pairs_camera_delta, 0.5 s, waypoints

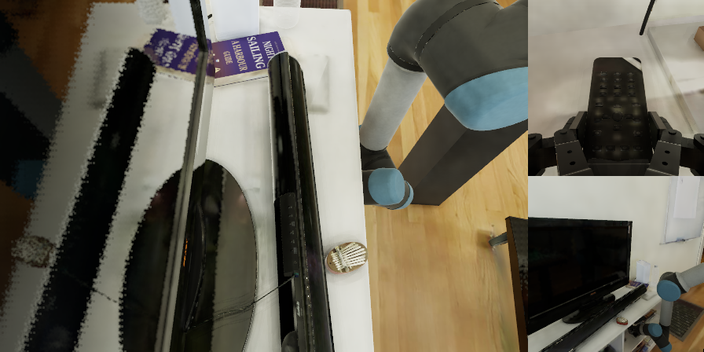R 50 46 890, -74 9 66, 29 -85 44, 52. Camera 542, -1 -46 -89

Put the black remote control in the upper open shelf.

position x=-7 y=+0 z=+6 rotation rx=+0.3 ry=-0.7 rz=-0.4 grip=-17
